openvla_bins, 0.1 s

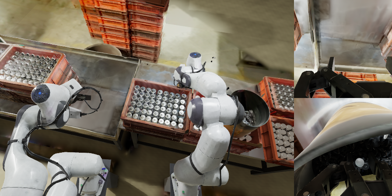R 317 -80 1267, 7 54 84, 51 -74 44, 32. L -376 -3 918, 2 4 100, -100 -7 3, 88. Camera 1192, 1 -49 -87

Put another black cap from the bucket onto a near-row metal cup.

128 128 128 128 128 128 92 128 128 128 128 128 128 255
